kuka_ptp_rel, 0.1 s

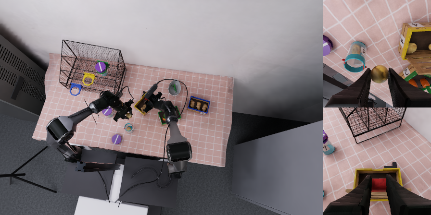R joints 15 95 -55 65 32 -94, 356 -74 148, 37 61 -70, 86 -51 1, 22. L joints -39 103 -78 -19 63 -90, 250 13 133, -10 -29 -95, 85 -52 7, 26. Camera -6 -209 1212, 29 4 -96, 14 -99 1

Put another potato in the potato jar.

R: GRIP(0.0)
L: PTP_REL {A1 -0.29, A2 -0.66, A3 0.58, A4 0.03, A5 0.00, A6 -0.31}
L: GRIP(20.3)
